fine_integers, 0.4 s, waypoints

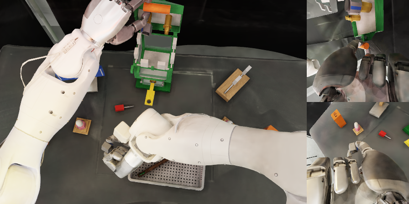R 358 148 124, 35 80 -49, 91 -17 37, 27, tips -48 -76 198, -46 -112 198, -25 -77 96, -5 -80 91, 13 -87 82. L 659 31 378, 60 -70 -39, 49 -6 87, 18, tips -43 81 194, -43 109 194, -25 77 98, -4 79 93, 14 85 83. Camera 237 13 950, 30 0 -95, 1 -100 0
35835,14797,12445,-17031,-17437,-13357,2709,-4759,-7568,19801,-4565,-11230,19817,-2546,-7741,9637,-523,-8038,9076,1281,-8658,8152,65863,3087,37800,17142,9919,2421,1776,-4259,8144,19350,-4260,10887,19397,-2528,7705,9793,-402,7897,9315,1434,8477,8251

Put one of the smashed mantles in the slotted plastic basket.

35493,6887,8382,-17907,-19704,-10850,1040,-4761,-7559,19804,-4567,-11237,19819,-2546,-7741,9637,-521,-8034,9081,1280,-8659,8151,65863,3090,37810,17135,9918,2426,0,-4263,8131,19359,-4254,10874,19392,-2526,7702,9797,-405,7903,9308,1434,8477,8250
